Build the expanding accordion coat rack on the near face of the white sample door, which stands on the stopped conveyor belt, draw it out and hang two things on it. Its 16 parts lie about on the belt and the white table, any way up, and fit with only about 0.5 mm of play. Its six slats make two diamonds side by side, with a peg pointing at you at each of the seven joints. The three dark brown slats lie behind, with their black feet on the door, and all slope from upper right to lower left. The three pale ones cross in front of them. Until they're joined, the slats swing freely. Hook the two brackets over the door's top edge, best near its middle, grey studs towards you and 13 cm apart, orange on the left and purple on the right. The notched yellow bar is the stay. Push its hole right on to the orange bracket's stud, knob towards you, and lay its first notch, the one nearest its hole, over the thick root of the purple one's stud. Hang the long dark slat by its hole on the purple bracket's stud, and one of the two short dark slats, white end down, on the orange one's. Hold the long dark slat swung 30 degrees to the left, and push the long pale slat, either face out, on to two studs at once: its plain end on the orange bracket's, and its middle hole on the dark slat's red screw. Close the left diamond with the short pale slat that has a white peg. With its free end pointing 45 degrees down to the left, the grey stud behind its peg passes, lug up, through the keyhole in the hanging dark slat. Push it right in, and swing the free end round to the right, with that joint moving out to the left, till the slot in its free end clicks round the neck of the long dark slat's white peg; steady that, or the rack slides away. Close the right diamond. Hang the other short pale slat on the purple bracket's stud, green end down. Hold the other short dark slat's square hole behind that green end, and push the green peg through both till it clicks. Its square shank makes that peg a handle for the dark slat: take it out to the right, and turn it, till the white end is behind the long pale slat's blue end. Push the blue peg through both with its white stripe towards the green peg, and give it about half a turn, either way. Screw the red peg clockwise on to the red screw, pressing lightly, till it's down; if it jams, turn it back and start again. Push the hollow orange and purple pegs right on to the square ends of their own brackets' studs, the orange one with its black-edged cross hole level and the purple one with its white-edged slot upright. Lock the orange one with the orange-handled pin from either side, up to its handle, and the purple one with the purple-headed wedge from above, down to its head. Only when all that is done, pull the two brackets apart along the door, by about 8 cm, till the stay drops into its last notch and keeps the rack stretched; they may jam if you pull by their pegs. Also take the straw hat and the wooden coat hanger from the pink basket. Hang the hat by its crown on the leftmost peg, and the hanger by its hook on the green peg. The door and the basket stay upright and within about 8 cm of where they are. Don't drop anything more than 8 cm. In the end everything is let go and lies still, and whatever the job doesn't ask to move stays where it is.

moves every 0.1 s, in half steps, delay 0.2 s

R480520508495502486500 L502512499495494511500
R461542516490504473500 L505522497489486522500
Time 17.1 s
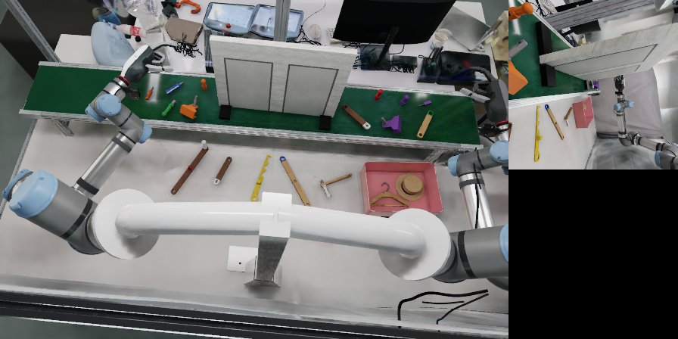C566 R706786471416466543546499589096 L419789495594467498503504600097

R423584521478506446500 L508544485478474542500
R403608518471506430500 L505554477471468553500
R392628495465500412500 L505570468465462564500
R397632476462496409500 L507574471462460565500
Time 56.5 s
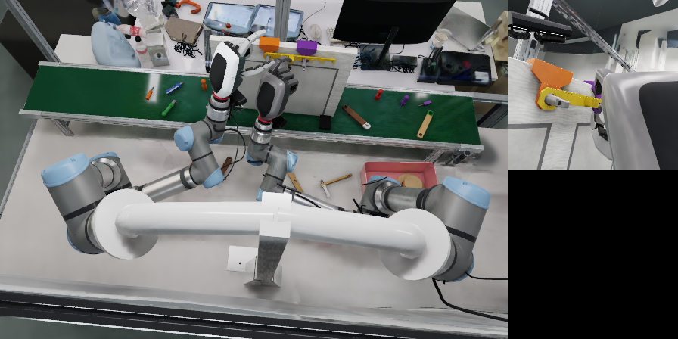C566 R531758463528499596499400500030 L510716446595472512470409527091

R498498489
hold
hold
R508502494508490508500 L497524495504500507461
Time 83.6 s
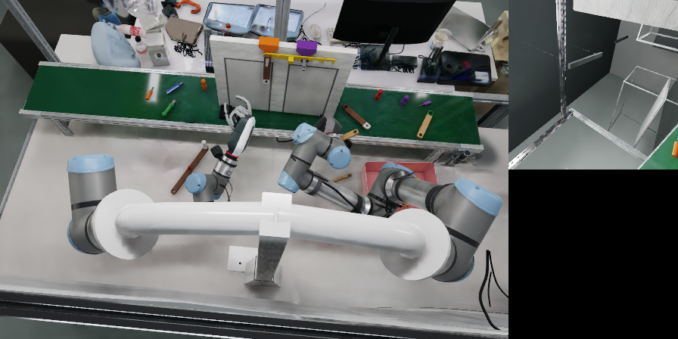C566 R584835431527596493465517592025 L477806455465518592571442539041

R557408521534416461490 L461560509451488472500
R555406519536420459490 L458552505456488475500
R554402517539422456490 L455540498462486477500
R551400518543426455490 L454538495464486477500
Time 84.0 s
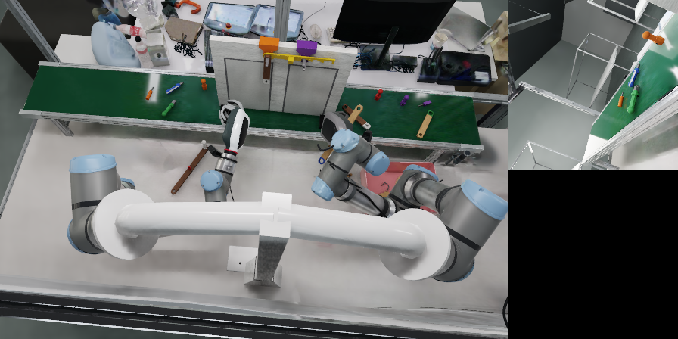C566 R593818435543585531425514565025 L469819457464554576556447564041

R547396519546428451490 L454536485468484480500
R543396520547432449490 L453536481468482480500
R541398516548434445490 L457534472470478481500
R542404512548438445490 L460534468470476479500
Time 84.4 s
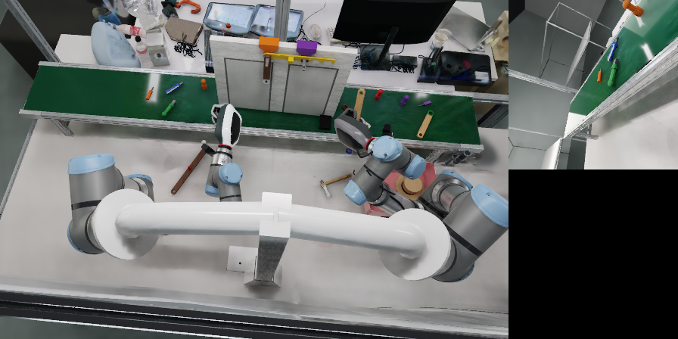C566 R602799439541557571409526531025 L461826455466573559543456579040

R536428502539450456490 L466534461472470479500
R528448496530464468490 L467536457474466480500
R515478495514482485490 L470536454478460478500
R507492497506494493490 L470538452482456479500
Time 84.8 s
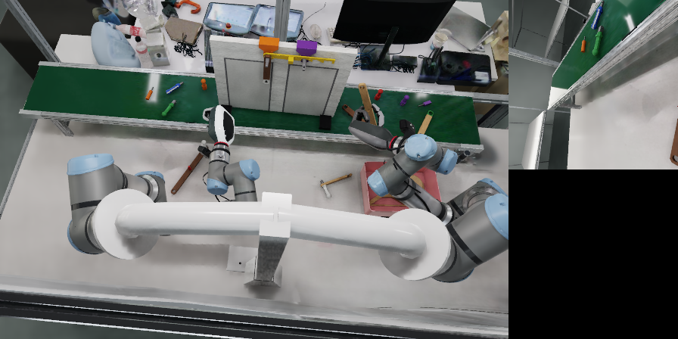C566 R608785440525526593412547510025 L454833448467586538523468592040

L471542450487448478500
L471546450490442481500
L464556453500434482500
L459566456506430485500
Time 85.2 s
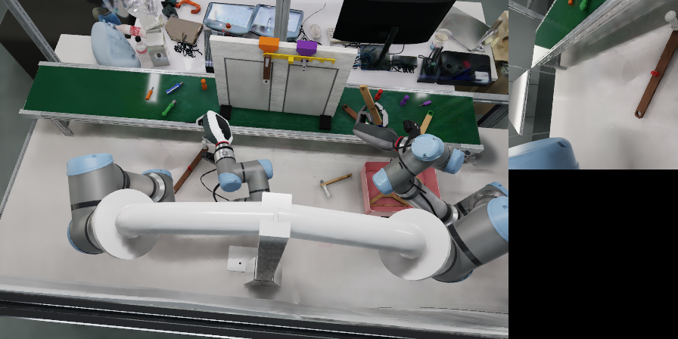C566 R609784440523523594414550509025 L449841438470593520490476597040

L439584461513424487500
L426594466515420489500
L409606475511424490500
L408610479503434488500
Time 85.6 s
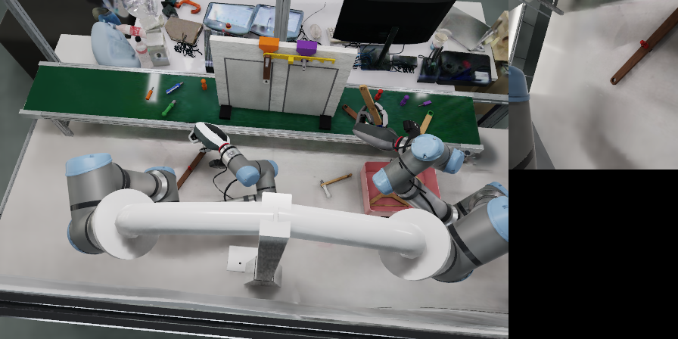C566 R609784440523523594414550509025 L438855431471595512446474580040

L419620487486448480500
L430628492475456474500
L459604501472472471500
L477578503475484474500
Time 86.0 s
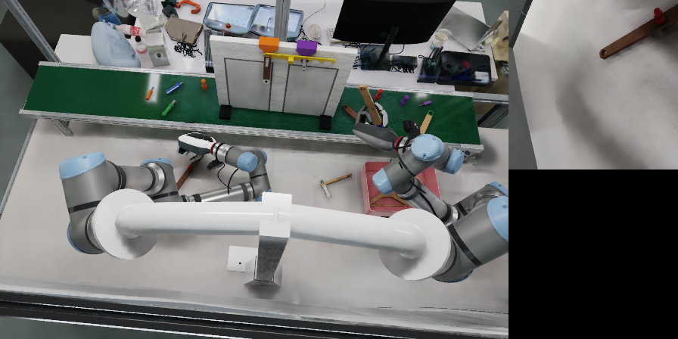C566 R609784440523523594414550509025 L424877427479598496419485556040

L495536503487494485500
L497514503493498494500
hold
L501496502
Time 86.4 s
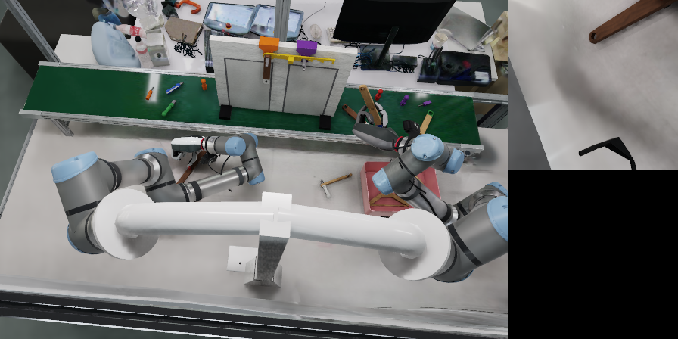C566 R609784440523523594414550509025 L420887427491598485414500551040

hold
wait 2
L514506493
L526514486
L532528479
